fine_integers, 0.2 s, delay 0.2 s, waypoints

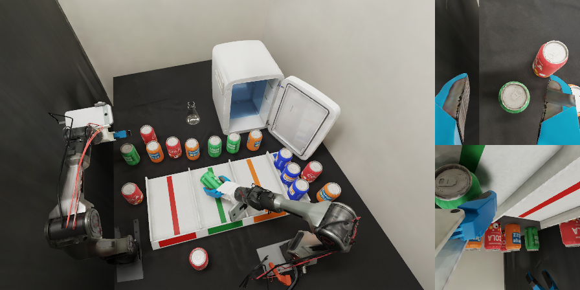R 278 -12 43, 41 49 -76, -69 72 9, 74. L 430 403 215, 60 14 -79, 19 -98 -3, 74. Camera -131 -11 971, 56 -2 -83, -1 -100 2
27839,-1190,4257,-8995,23242,4387,7374,42952,40323,21463,-28752,-2616,-9921,7429

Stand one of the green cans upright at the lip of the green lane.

27908,-1481,6945,-8874,23375,4276,3465,42918,40250,21513,-28719,-2603,-9883,7388
